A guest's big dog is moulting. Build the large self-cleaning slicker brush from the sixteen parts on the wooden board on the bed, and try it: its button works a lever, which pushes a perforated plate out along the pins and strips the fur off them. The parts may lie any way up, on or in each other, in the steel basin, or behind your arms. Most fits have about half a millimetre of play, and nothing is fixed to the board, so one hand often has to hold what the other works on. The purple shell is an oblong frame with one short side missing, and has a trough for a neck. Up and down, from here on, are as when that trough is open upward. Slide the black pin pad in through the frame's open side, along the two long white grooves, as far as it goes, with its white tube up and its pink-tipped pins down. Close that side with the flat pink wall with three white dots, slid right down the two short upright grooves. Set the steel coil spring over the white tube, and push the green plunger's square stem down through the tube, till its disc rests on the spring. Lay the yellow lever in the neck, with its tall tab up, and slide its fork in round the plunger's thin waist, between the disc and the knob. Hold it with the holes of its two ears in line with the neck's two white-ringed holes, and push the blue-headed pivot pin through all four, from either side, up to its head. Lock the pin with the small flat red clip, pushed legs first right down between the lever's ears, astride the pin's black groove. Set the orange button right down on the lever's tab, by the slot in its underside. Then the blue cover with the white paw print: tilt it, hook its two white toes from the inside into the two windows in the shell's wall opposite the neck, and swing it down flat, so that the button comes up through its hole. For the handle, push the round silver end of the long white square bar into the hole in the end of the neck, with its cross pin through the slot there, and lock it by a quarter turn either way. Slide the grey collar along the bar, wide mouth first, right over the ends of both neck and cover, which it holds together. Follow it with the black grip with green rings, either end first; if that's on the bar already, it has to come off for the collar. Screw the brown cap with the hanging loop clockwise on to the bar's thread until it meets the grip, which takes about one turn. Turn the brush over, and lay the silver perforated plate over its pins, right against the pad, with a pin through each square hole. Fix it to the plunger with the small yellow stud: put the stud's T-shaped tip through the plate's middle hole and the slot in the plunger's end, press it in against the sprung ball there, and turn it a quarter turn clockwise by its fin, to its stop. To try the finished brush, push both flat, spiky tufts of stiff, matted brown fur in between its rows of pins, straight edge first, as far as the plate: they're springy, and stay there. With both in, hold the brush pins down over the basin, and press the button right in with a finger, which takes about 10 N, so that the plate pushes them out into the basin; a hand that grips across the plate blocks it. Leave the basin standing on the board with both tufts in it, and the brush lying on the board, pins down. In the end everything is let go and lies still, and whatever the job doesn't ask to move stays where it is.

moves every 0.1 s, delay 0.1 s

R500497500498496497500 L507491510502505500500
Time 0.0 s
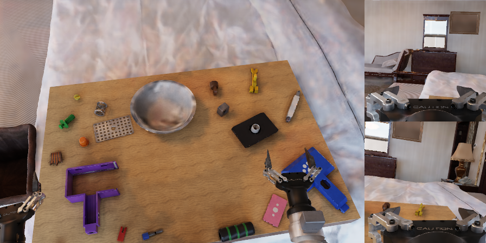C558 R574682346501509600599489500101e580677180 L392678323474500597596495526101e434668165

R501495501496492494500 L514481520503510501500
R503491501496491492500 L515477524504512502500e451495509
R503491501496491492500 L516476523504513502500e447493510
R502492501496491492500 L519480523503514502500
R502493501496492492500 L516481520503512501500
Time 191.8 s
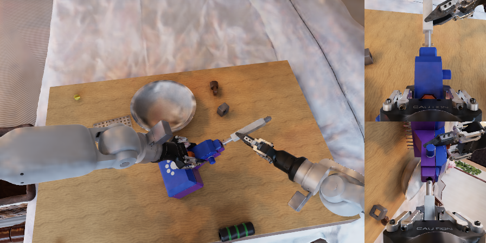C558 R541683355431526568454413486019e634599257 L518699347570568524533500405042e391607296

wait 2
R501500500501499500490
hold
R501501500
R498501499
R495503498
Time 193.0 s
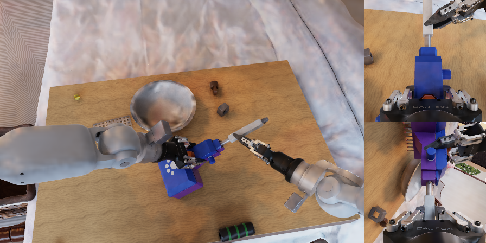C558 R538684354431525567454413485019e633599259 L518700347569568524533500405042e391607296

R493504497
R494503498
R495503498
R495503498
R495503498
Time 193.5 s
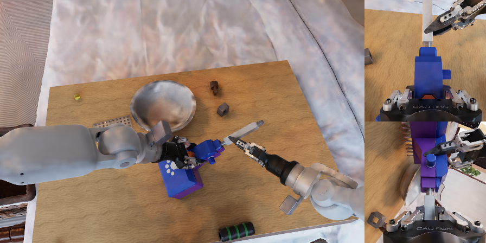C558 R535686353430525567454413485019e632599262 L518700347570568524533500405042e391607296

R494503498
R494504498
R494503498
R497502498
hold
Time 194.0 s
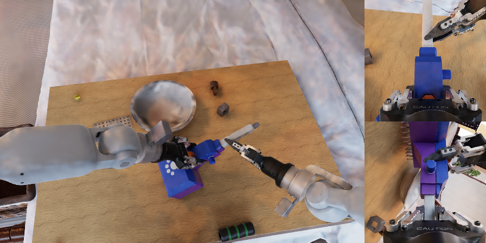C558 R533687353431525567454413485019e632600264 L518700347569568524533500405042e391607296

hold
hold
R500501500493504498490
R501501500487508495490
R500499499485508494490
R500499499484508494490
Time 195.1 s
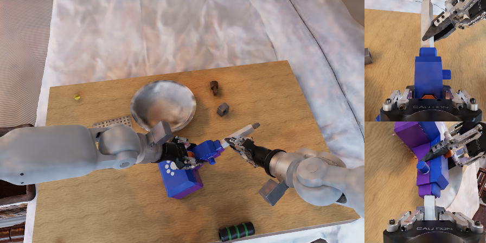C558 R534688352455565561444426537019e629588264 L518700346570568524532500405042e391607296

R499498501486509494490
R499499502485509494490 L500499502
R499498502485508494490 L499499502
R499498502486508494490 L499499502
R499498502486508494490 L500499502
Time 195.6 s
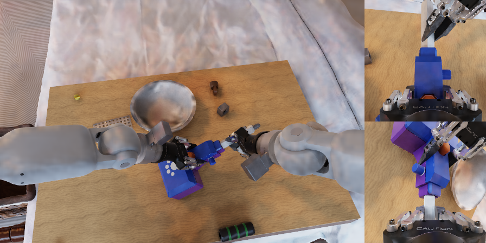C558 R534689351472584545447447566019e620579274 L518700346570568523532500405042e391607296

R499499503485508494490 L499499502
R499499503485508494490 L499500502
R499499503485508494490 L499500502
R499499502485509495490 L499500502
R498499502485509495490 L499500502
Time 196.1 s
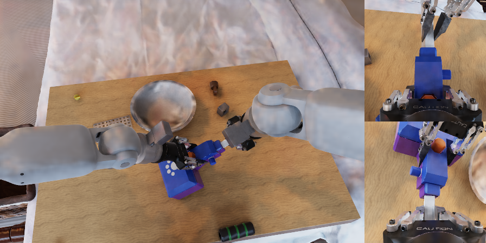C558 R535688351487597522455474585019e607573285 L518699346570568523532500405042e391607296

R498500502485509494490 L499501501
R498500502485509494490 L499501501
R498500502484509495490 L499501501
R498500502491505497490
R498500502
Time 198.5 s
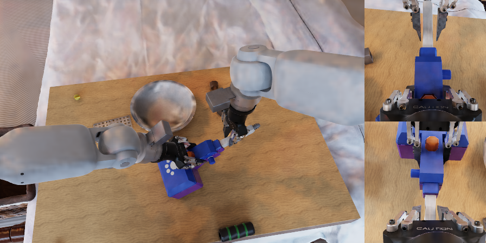C558 R535688351497600498467501594030e595571295 L518700347569568524533500405042e391607296

hold
R501481503500501501500
R502462505500503502500
R502463517503509504500
R503476522503514506500
R504489523502517507540
R504494525503518507540
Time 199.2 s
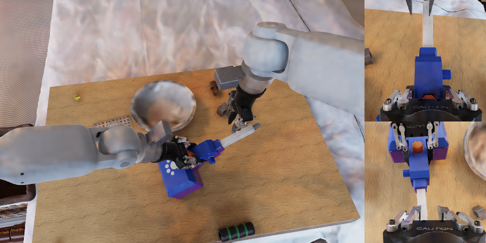C558 R536675358489599501484497599041e598569291 L518700347569568524533500405042e391607296

R504501524502518507531e505504499
R504503524502518507512e503503499
R507507524503517506500
R506509523502517507500
R506514522501518507500
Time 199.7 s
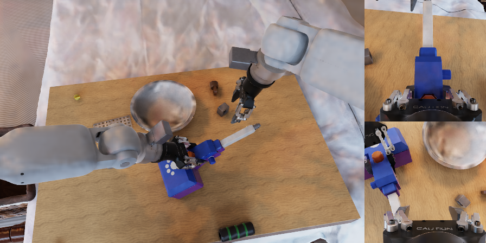C558 R538676370478597511517492598071e602573291 L518700347570568524533500405042e391607296

R505516524502518507500e501507504
R504521522502517507500e498506505
R508523523502516505500
R506527522501517506500
R506530521501518507500
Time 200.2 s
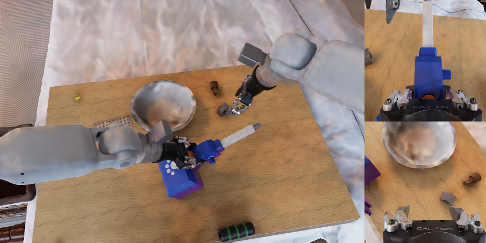C558 R540686383471593524548492588071e604580293 L518699347570568524533500405042e391607296

R505532519501516507500e496513509
R504533518501515506500e492510510
R506525514501510502500
R503522509501508502500
R501520510501508503500
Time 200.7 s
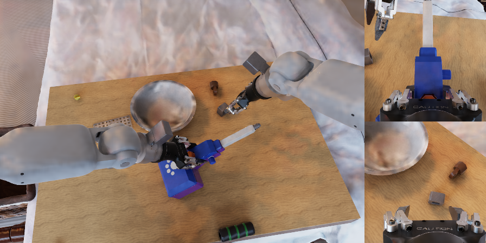C558 R542698392469589534567495574071e603587297 L518699347570568524533500405042e391607296

R501520508500507503500e492505508
R502517508500506502500e490501507
R503513506501505501500
R502509504501503501500
R501508501500502501500e495500504
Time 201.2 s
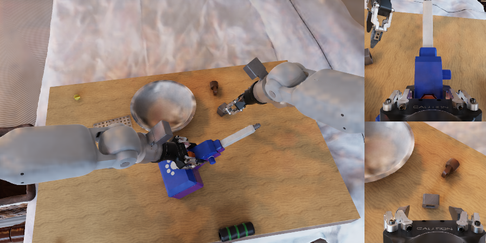C558 R542706395469587538574498567071e601590299 L518699347570568524533500405042e391607296

R500507503500502501500e493498504
R502507504500502500500
R502507504500503500500
R501509503500503500500
R499507502
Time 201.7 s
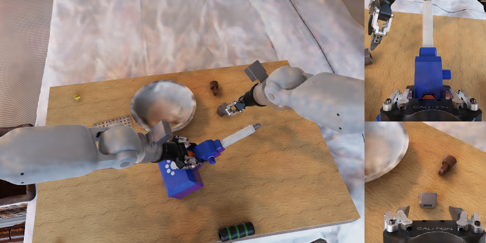C558 R543709397469587539577499563071e600591301 L518699347570568524533500405042e391607296

R499503501
hold
hold
hold
R495510504500501500481
R493518507500501500481
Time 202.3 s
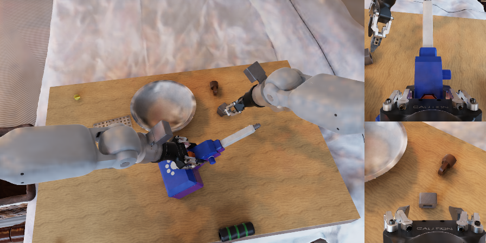C558 R542710398470587540578499562066e598593302 L518699347570568524533500405042e391607296

R494517504499500500486
R496513504
R496512505
R495512504
R497510503
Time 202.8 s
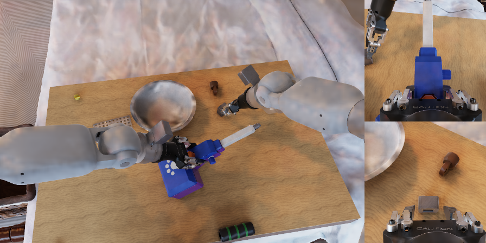C558 R540717401470587539578499562052e595598305 L518699347570568524533500405042e391607296

R497508503
R497507502
R496507502
R497506502
R498505501
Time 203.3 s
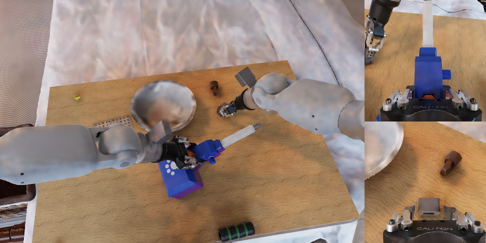C558 R539721402470587539578499562052e592600307 L518699347570568524533500405042e391607296

R498504501e494499503
R498503501e495498502
hold
R501499500501500500471
R501500499500500500471
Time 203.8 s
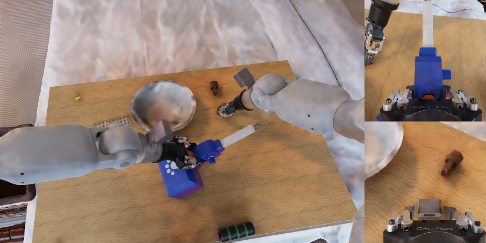C558 R538722403469587540578499562044e591601307 L518699347570568524533500405042e391607296

R501501499500500499480
R501500500500500499487
R500500499500500500487
R500500499500500500487
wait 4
R501487497500499500490 L489494492499506503490
R502473494500497499490 L478488483499512505490
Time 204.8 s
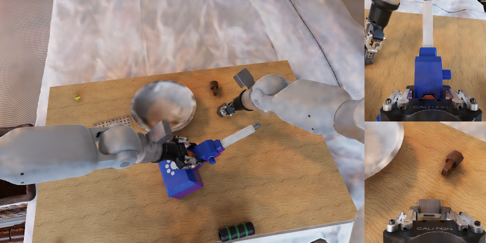C558 R538721401470587539578499563038e592598306 L517699344570569520528499404042e390606295

R504470485499493498490 L474491487501512506490
R505475475499491497490 L477499487500511506490
R506484475499492498490 L482503488499509504490
R504485473498491498490 L483508492500507504490
R506485470498490497490 L483513492500508504490
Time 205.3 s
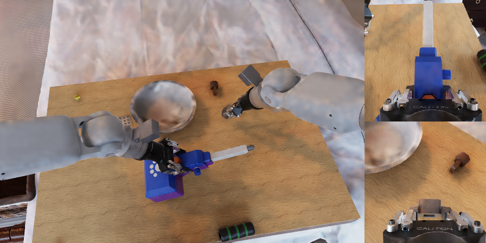C558 R541710391469589532568497573038e597588301 L506698337566575507509501400042e387600292

R506484469498489497490 L483515490499508504490
R506485468498489497490 L487511494500505503490
R506484468499489497490 L492508496500504502490
R505484469499489497490 L493507497500503501490
R505484468498489497490e505477484 L495505500
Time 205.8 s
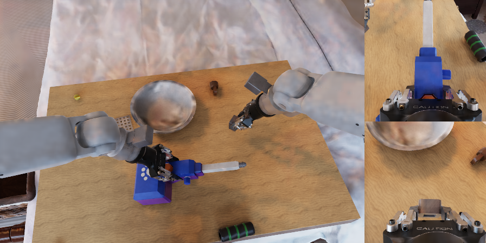C558 R544703374469592523551496586038e602578293 L501703333563578499498501400042e387599291

R505484468498489497490e504477484 L498502500
R506484469499489497490 L498502500
R506484469499489497490 L498502500
R506484468498489497490 L498502500
R505484468499489497490 L498502500
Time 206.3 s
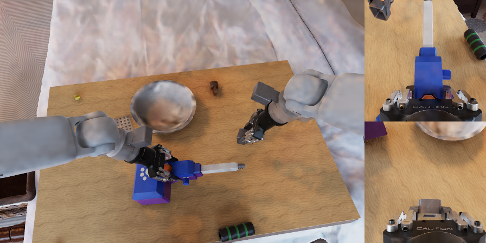C558 R547696357471595513533497595038e605568285 L501703333563577499498501400042e387599291

R506485469499489497490 L499502500
R505485467498489497490 L499502500
R506484469498490497490 L499502500
R504486472499490498490 L499502500
R503488477499492498490
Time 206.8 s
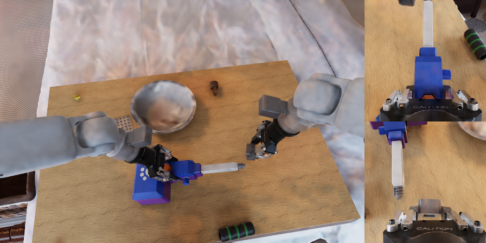C558 R550689341474597505514498599038e607561276 L501703334563577499498501400042e387599291

R502491481499494498490
R502492486500495498490e505497490
R502494488500496499490e505499491
R500495493500497500490
R498497494499498500490
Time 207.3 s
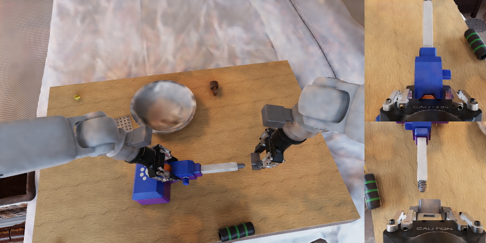C558 R551686334477597502505499600038e608558271 L501703334563578499498501400042e387599291

R496498494499498499490
R495499494500497499490
R495498495
R495499498
R494500500
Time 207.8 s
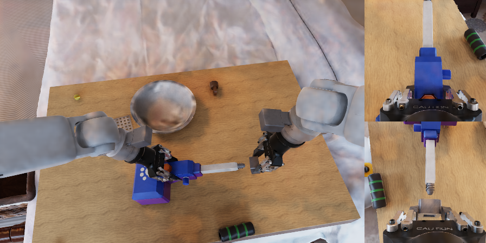C558 R550686331477597501502499600038e608557271 L501703334563578499498501400042e387599291

R496500500
hold
hold
hold
R499500501499500500490
R500500502498500500490
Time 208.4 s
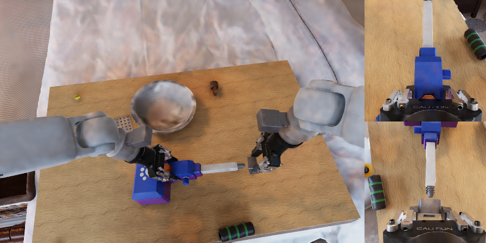C558 R549686331477597501502500600038e607557272 L501703334563578499498501400042e387599291

R501500502497501499490
hold
R497501501
R494502501
R494502501
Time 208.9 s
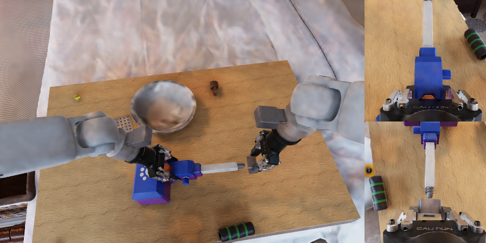C558 R548686331478598498503502600038e606557274 L501703334563578499498501400042e387599291

R494502501
R494502500
R494502500
R494502500
R493503500
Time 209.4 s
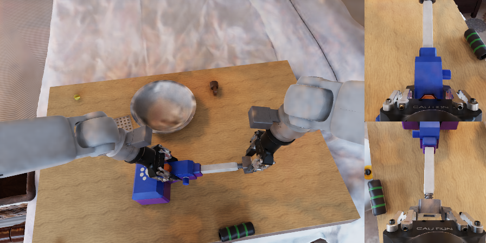C558 R545687332478598498503502600038e604557276 L501703334563578499498501400042e387599291

R494502500
R494502499
R493502500
R494502499
R494502500
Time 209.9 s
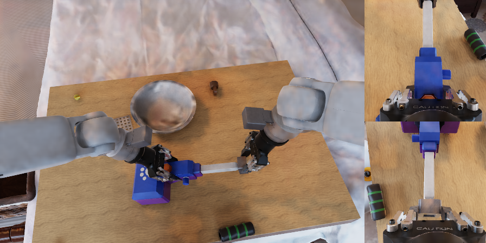C558 R542688332478598498503502600038e603558278 L501703334563578499498501400042e387599291

R493503500
R494503500
R494502500
R493502500
R494502500
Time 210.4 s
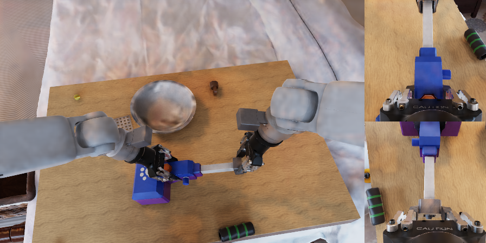C558 R539689332478598498503502600038e601558280 L501703334563578499498501400042e387599291

R494502500
R493502500
R494502500
R494502500
R493503500
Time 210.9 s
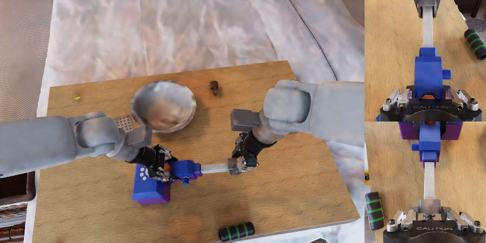C558 R536690332478598498503502600038e599558282 L501703334563578499498501400042e387599291

R494502500e491497505
R494502500e490497505
R494502501
R495502501
R494502501
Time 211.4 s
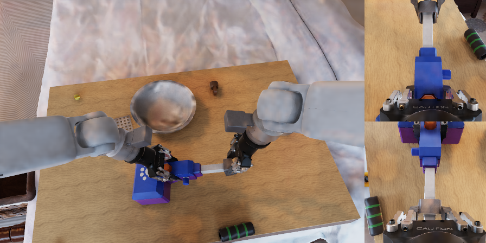C558 R533691332478598498503502600038e596558284 L501703334563578499498501400042e387599291

R493502501
R494502500
R494502500
R493502501
R494502501e490497505
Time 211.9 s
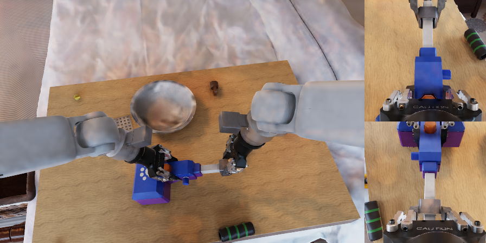C558 R529692332478598498503502600038e595558285 L501703334563578499498501400042e387599291

R497501501e492497503
hold
hold
hold
R498500501
R494501501
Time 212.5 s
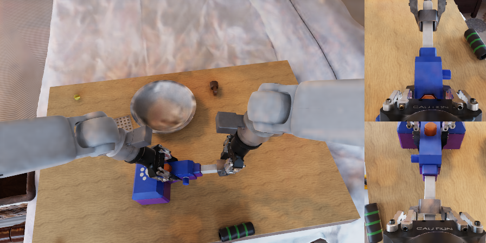C558 R529692332478598498503502600038e592558286 L501703334563578499498501400042e387599291

R494501501
R494502500
R493502500
R493501500e489496504
R493501500500499499490e488495503
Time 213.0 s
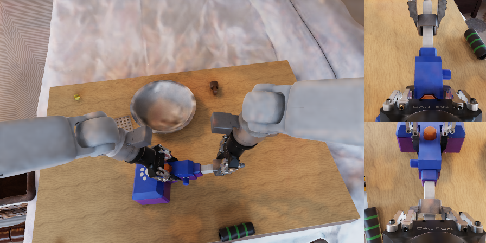C558 R525693332478598498503503600038e590558288 L501703334563578499498501400042e387599291

R494501501
R494501501
R494502500
R493502500501500500490
R493501500e490496502
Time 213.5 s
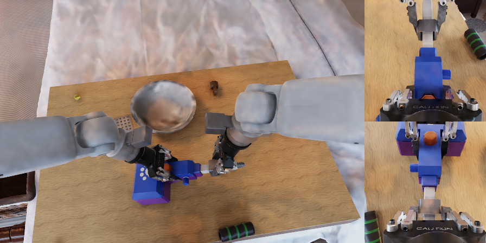C558 R523694333479598499503501600038e586557289 L501703334563578499498501400042e387599291

R493501499e488496502
R493501500
R494501501501500499490
R493502501
R492502500
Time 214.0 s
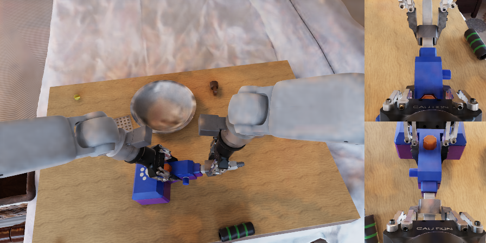C558 R520695332481598500503501600038e583556291 L501703334563578499498501400042e387599291

R491502500
R492502500
R492503500
R491503500
R492502500
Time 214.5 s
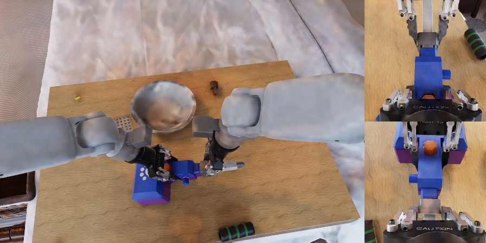C558 R517696332480598500503501600038e580557293 L501703334563578499498501400042e387599291

R493502500
R492502501
R491501501
R490501500
R489502499
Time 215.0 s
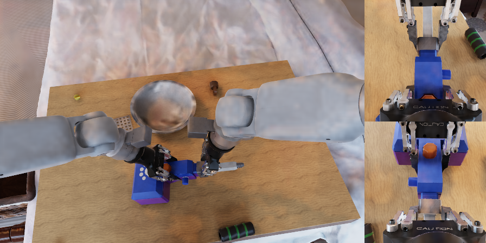C558 R515697333482598500503501600038e578558294 L500703334563578500499501400042e387599291

R488501499 L501499499
R492500499 L502499499
R494499499 L502499498
R495499499 L502499498
R495499499 L502499499
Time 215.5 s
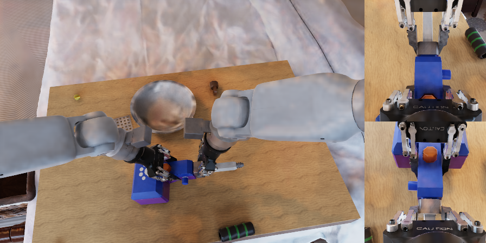C558 R513698333481598500503500600038e577558295 L500704334563578500499501400042e387599291

R496498499 L502499499
R497498499 L502499498
R497498499 L502499499
R497498499 L502499499
R497499499500499501514 L502499498
R497499499500499501513 L502499498
R500500500500500500510 L502499499
R504501500 L501499499
R504501500 L501499499
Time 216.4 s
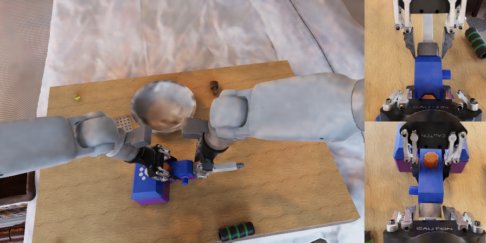C558 R511697333480598500502501600049e577558295 L500704334563578500499501400042e387599291

R503501500 L501499499
hold
R506482497
R512463494500499500500
R515463487501497501500
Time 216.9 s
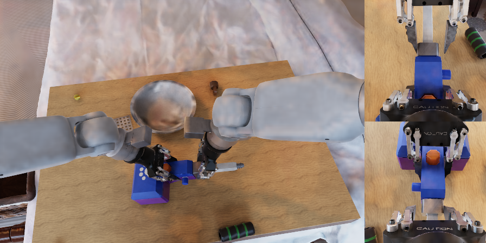C558 R514691331480598499501501600049e580555291 L500704334563578499498501400042e387599291

R517475478501496501500
R514484475499496501500
R514492474499495501521
R517500472500495502520
R517503470500496502514
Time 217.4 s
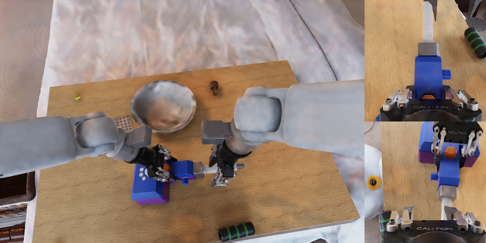C558 R522684319479598498493501600066e589549279 L500704334563578499498501400042e387599291

R515509472500496501500
R514516473500495501500
R514518473499496501500
R513522475499497501500
R512526476499496501500
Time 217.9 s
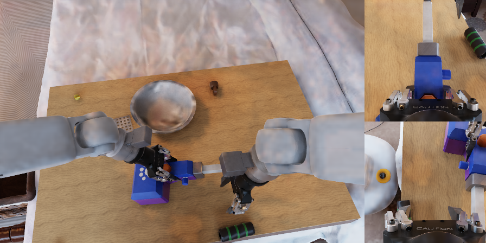C558 R530691307477597498486499599069e597551275 L500704334563578499498501400042e387599291

R511527476498497501500
R509525480499498501500
R507522484499498501500
R505519485
R504515489499499501500
